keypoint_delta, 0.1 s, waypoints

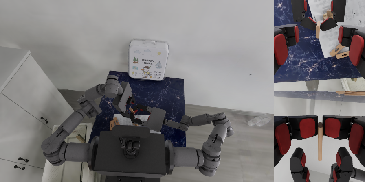R -47 1212 562, -93 12 35, -34 10 -93, 1. L -47 1126 545, 18 98 7, -38 14 -91, 106. Camera 1333, 1 84 54, 100 -1 0

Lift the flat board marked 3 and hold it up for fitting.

R501502501499500496502499504 L502499500499500504499501494
